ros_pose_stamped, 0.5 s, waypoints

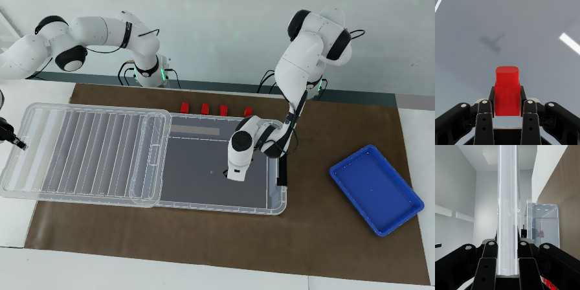R 573 -751 207, 47 87 11, 2 12 -99, 15. L 550 80 30, -2 1 -100, 61 -79 -2, 31. Camera 979 30 1286, -40 -3 -92, -8 100 0
right_pose: {position: {x: 0.5732, y: -0.7510, z: 0.2069}, orientation: {x: -0.643, y: 0.177, z: -0.169, w: 0.726}}
right_gripper: {position: 0.0153}
left_pose: {position: {x: 0.5504, y: 0.0802, z: 0.0302}, orientation: {x: -0.946, y: -0.325, z: 0.008, w: 0.010}}
left_gripper: {position: 0.0314}

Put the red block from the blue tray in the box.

right_pose: {position: {x: 0.5730, y: -0.7509, z: 0.2067}, orientation: {x: -0.643, y: 0.176, z: -0.169, w: 0.726}}
right_gripper: {position: 0.0005}
left_pose: {position: {x: 0.5491, y: 0.0805, z: 0.0215}, orientation: {x: -0.946, y: -0.325, z: 0.001, w: 0.004}}
left_gripper: {position: 0.0516}
